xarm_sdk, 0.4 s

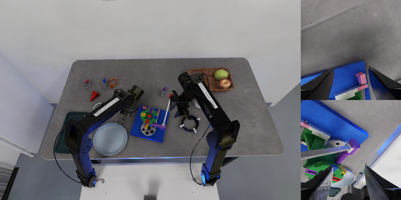R 291 -135 204, -16 39 -91, -94 -33 2, 43. L 372 99 151, 45 12 -88, 84 -40 38, 47. Camera -121 -34 986, 53 2 -85, -1 -100 -3
right.set_servo_cartesian([290.9, -134.8, 204.0, 178.7, 25.1, -71.0])
right.set_gripper_position(429)
left.set_servo_cartesian([372.5, 99.0, 150.6, 157.0, -16.2, 71.3])
left.set_gripper_position(468)

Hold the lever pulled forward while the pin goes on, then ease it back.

right.set_servo_cartesian([292.5, -142.7, 215.1, 186.2, 10.8, -56.6])
right.set_gripper_position(438)
left.set_servo_cartesian([419.4, 139.1, 135.6, 160.1, -8.0, 86.5])
